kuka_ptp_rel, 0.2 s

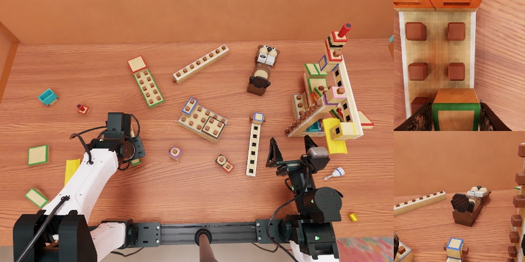R joints 2 1 1 -3 -4 6, 242 -233 189, 100 8 -4, 8 -99 -10, 96. L joints -2 82 40 -34 -5 -20, 267 252 40, 26 7 -96, 31 -95 1, 40. Camera 60 34 796, 34 -1 -94, -3 -100 0

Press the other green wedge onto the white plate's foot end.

L: PTP_REL {A1 0.00, A2 -0.08, A3 -0.04, A4 -0.01, A5 0.00, A6 -0.01}
L: GRIP(39.4)
